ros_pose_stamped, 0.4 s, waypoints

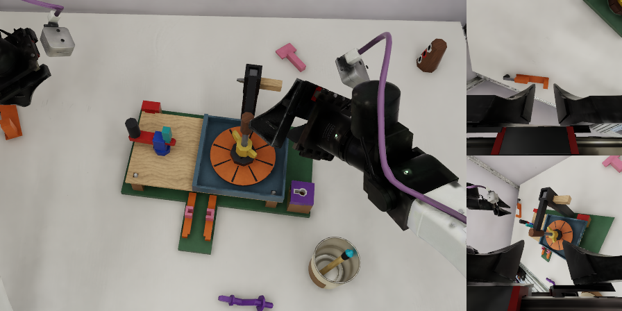R 362 -78 209, 69 57 -45, 17 -73 -66, 89. L 479 364 128, 24 -28 -93, -90 -43 -11, 43. Camera -12 22 863, 44 -4 -90, -1 -100 4
right_pose: {position: {x: 0.3622, y: -0.0782, z: 0.2091}, orientation: {x: -0.848, y: 0.060, z: -0.384, w: 0.360}}
right_gripper: {position: 0.0893}
left_pose: {position: {x: 0.4789, y: 0.3643, z: 0.1281}, orientation: {x: 0.827, y: -0.531, z: 0.180, w: 0.051}}
left_gripper: {position: 0.0427}

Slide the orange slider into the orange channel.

right_pose: {position: {x: 0.3430, y: -0.0816, z: 0.2052}, orientation: {x: -0.869, y: -0.046, z: -0.344, w: 0.352}}
right_gripper: {position: 0.0910}
left_pose: {position: {x: 0.4548, y: 0.4203, z: 0.0852}, orientation: {x: 0.819, y: -0.558, z: 0.112, w: 0.072}}
left_gripper: {position: 0.0416}
